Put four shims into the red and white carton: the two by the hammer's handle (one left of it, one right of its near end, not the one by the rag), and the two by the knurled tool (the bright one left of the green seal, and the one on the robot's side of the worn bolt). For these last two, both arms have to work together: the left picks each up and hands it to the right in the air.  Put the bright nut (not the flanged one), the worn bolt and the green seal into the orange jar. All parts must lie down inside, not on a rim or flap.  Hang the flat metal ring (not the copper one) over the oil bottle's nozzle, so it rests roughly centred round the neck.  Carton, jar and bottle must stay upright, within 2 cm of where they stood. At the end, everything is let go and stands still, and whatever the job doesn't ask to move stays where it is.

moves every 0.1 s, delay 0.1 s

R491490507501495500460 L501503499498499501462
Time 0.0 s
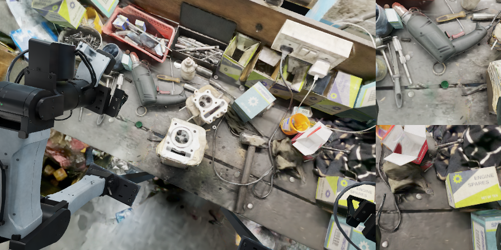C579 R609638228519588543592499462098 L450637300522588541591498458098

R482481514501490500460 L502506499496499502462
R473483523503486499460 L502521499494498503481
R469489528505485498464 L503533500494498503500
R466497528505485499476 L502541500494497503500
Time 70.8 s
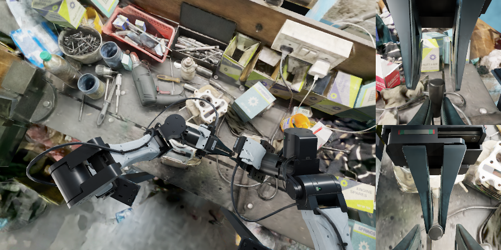C579 R531661261434571526537501593030 L533664259592500461461497408010

R500500500500500500471
R500499501500500500490
R500499500500500500490
R500499500500500500490
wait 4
L500501499500501500519
L500501499500501500519
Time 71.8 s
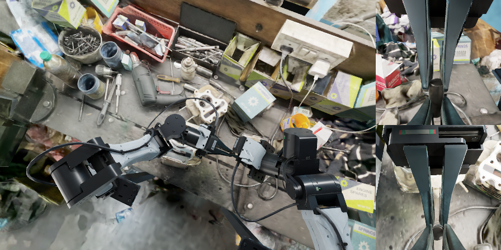C579 R531661261434571525537501593011 L533664259592500461461497408011

L500501499500501500514
hold
hold
hold
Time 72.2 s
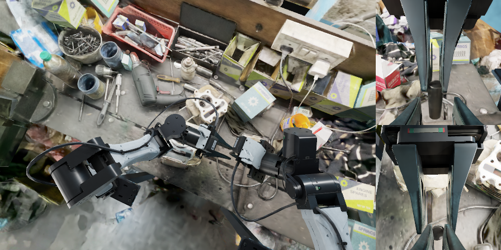C579 R531661261434571525537501593011 L533664259592500461461497408027

R509487497500501498490 L488502505501500502500
R519476493500502497490 L476502511502499504500
R519474497503502497490 L475499509503499503500
R529476505504503494490 L468496508506500504507
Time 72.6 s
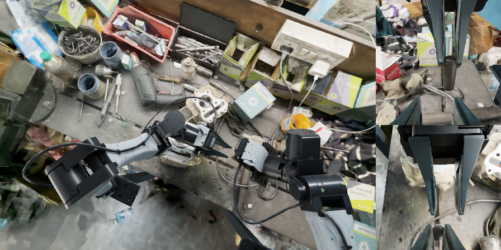C579 R534659258436573522538506592011 L530665261592504461461494408027

R536480507502505491490 L463503507506501509507
R544480513502506489490 L457502510509500510500
R533490511502504491490 L470495506512502502500
R534497515501504491490 L474490507515503500500
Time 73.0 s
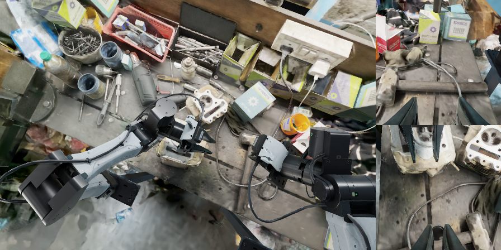C579 R544652259443578525544504590011 L518668264591519462465484408033

R537501516499504490490 L471493510514503504500
R544501521499506488490 L464494513515502505500
R535502516500504490490 L476489512518503498500
R534503516500504489490 L476491512519504499500
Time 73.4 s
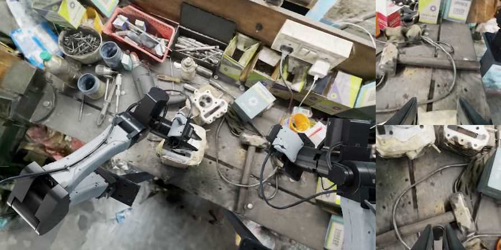C579 R555652264452584525550503587011 L508669267587532463467481407033

R537505517499505489490 L471496511516503504500
R543507522498507488490 L466499516517503506500
R535508516498505490490 L476499515518503503500
R535509516498505489490 L476504516517503504500
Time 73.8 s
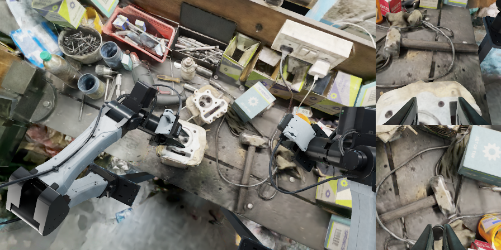C579 R566654270462589525555500584011 L498667269584541464468484407033

R537510517498506489490 L470509515513502509500
R542512521498507487490 L464512517512501512500
R535511515497506490490 L473510515512502509500
R534513515497506489490 L473511514512503510500
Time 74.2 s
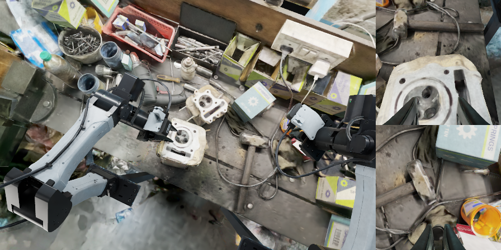C579 R576658276472593525560497580011 L488668274579552468469489406033

R536515517497507489490 L468513513509502512500
R540518520496508488490 L462514515509502514500
R533516514496507490490 L471512512508502511500
R532520513496508489490 L470512512508502512500
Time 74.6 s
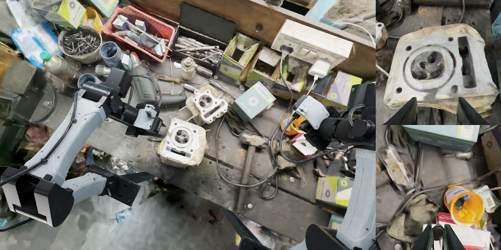C579 R585663282483596522563493577011 L479671278572563472470492405033

R532521513497509489490 L466513511507502514500
R536526517497510488490 L460515513506501516500
R531522514497508490490 L469513510505502512500
R526525510495508490490 L467514509505501513500
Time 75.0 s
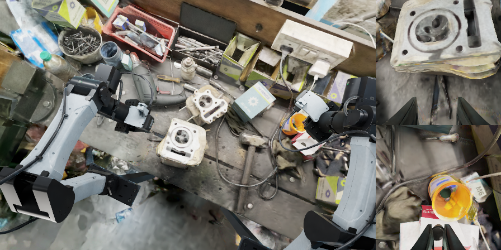C579 R593670286493598519567490573011 L469673282564573477471495404033

R522526508495508490490 L462515510505501515500
R520529507494509490490 L458516511505500517500
R516521505496507492490 L456517512505501518500
R512511503498505494490 L454519511504501519500
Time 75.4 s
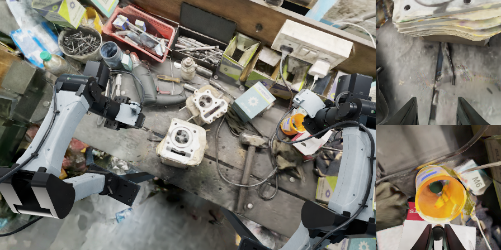C579 R598679288502599512571490570011 L458677286554583482473497404033

R508501503501503496490 L454519510504501519500
R505499502501502497490 L454521510504501519500
R504499502 L455522511505501520500
R504500502 L456523510504500519500
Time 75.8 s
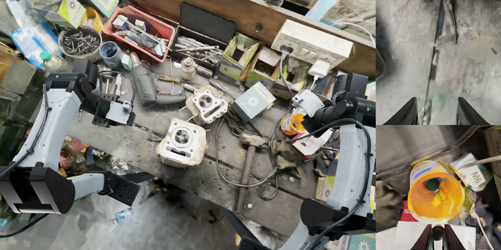C579 R600681288505599511573489568011 L446681290538591488475497403033

R503500502 L456527506503500520500
L459531502501500519500
L463531498499500517500
L470527495497500514500
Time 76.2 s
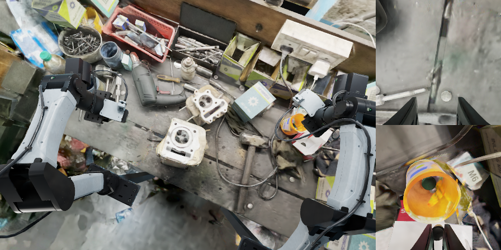C579 R601681288506599512573487567011 L434687296522598497476502403033

L477525494497500512500
L482524493498500510500
L486523491497499509500
L488521490497499508500
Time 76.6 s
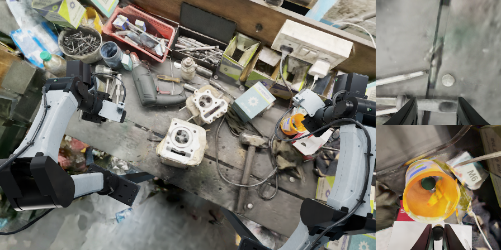C579 R601681288507599512573487567011 L428693297511599499476502403033

L490519490497499507500
L491518490497499506500
L492517490496499506500
L492517491496498506500
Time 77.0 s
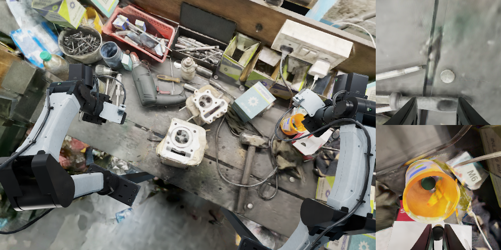C579 R601681288507599512573487567011 L426696297506600501476502403033

L492516491496498505500
L494514490496498504500
L496511489496498503500
L497509490496498502500
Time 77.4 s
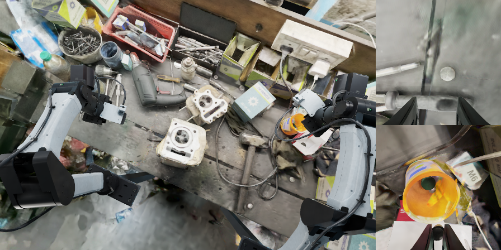C579 R601681288507599512573487567011 L424698298503600501476502403033

L497509490497498502500
L498509490497499502500
L498509490496498502500
L498506493497499501500
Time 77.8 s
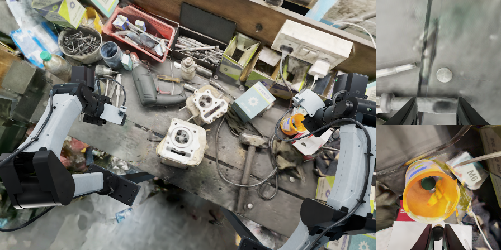C579 R601681288507599512573487567011 L424700297502600500477500403033

L499503496
L500502497
L500501498
hold
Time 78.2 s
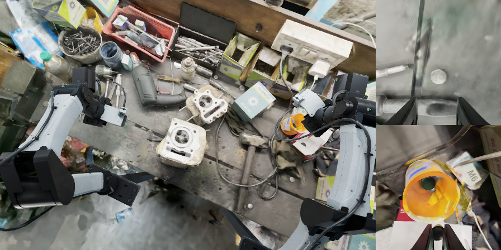C579 R601681288507599512573487567011 L424701295501600498478499403033

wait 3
R500509500498500501490 L500510500
R501517499497500501490 L499519500
R501529500495500501490 L500524499
R502538498493500502490 L500522499
R502537498493500502490 L500512500
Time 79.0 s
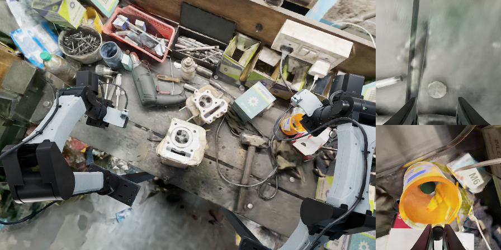C579 R601685289506599510573488567011 L424707295501600498478498403033

R503534498494500502490 L499505500
R502522498496500501490
R501512497 L500500502
R501506497 L500499502
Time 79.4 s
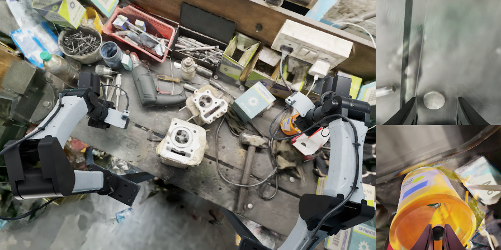C579 R601694289505600506573492568011 L424709294501600497478497403033

R501505498 L500499503
R501504498 L500499502
R502504498 L500505500
R501504498 L500510497
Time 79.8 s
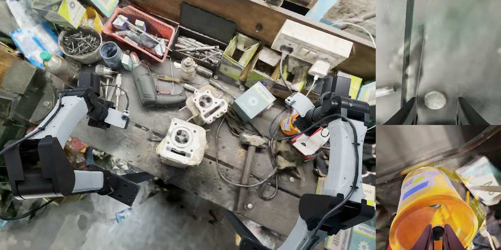C579 R601694289505600506573492568011 L424709295501600498478498403033

R500504498 L500510495
R501507498 L501507495
R501509500 L501506495
R501509500 L501506495
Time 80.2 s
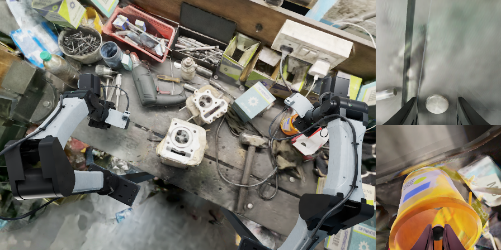C579 R601696289505600505573493568011 L424710295501600499478499403033

R501509500 L500506495
R502508500 L501506495
R502507500 L501506495
R502505500 L501506495
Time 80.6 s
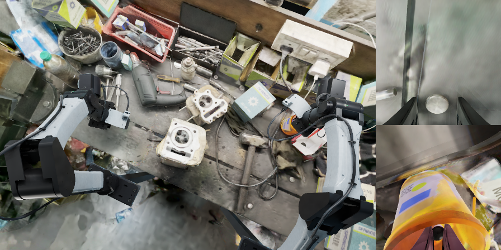C579 R601699289505600504573493568011 L424710295501600499478499403033

R502503499 L500506495
L500506495
R502499500 L501506495
R502499500 L501506495
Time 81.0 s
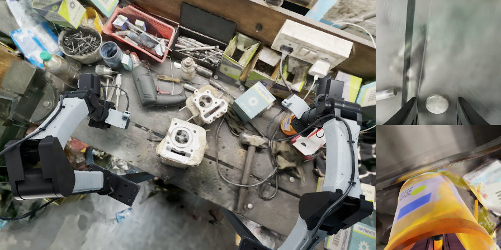C579 R601701289505600504573494568011 L424710295501600499478499403033

R502499500 L501506495
R502498500 L501506495
R501498500 L501506495
R501498501 L501506495
R500498501 L500506495
R500498501 L500506495
R500498501 L501506495
R500498501 L501506495
R500498501 L501506495
R500498501501500500514 L501506495498500500474
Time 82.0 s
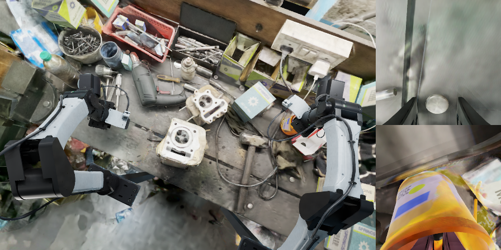C579 R602701289505600504573494568011 L424710295501600499478499403033

R500498501501500500508 L501506495498500500474
R500498501501500500505 L500506494498500500488
L500506494498500500492
R499498500 L500506494498500500492
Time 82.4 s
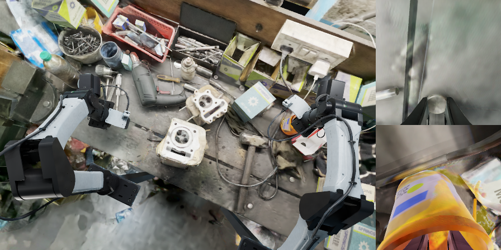C579 R602701289505600504573494568018 L424710295501600500478500403016

R499498500 L500506494498500500492
R499498500 L500506494
R499480503504500499500 L502485500498500498490
R500460507508500498500 L503463507499500496490
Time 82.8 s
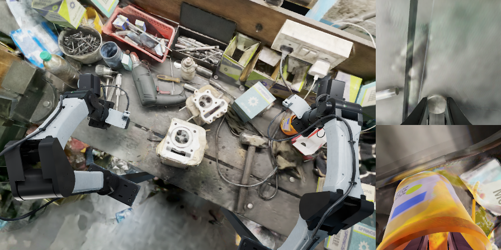C579 R602701289505600505573493568018 L424710295501600500478500403016

R498447506510501500500 L517449506497499489490
R498435507513503502500 L530442509499498483490
R494440503511506507515 L540452501498498480490
R493450500509508511515 L544461498498497480490
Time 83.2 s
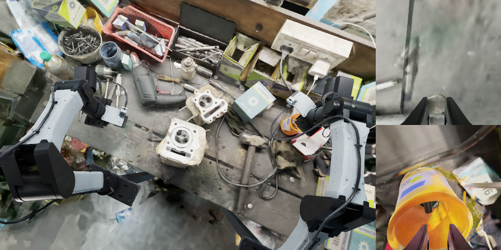C579 R601691290504600509573491567022 L428699292510599488478490403016

R492461498507510514508 L545468497498497481490
R489470495505510515500 L546469496497496481490
R486477494504510517500 L547469495497496481490
R484481491502510517500 L548469494497496481490
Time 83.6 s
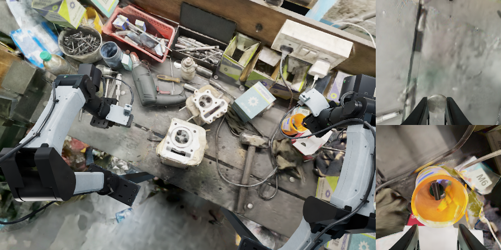C579 R599681288492599512579498561034 L439692288526594479478485404016

R483480489502510517500 L549469494497495481490
R482478487502509517500 L550468494497495481490
R480477485501509518500 L551466493496495481490
R484481489501507514500 L538471497498495485490
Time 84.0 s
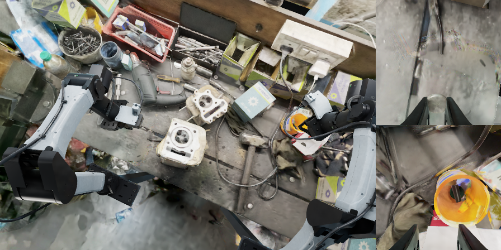C579 R595679284478597513583512555034 L452688284540587473477481405016

R484484489500507514500 L538471497498495484490
R483486487498507515500 L541471494497495483490
R481484484498508516500 L548468491495496481490
R485484489500507512500 L537472494497496485490
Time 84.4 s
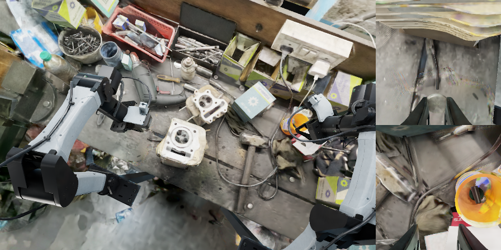C579 R591677281466593512583524550034 L463683281551580469477478405016

R484483488500507513500 L538473494497496484490
R483484487499507515500 L542472493496496483490
R482485486498508517500 L548471489494496481490
R486486490499507513500 L536475490494496485490
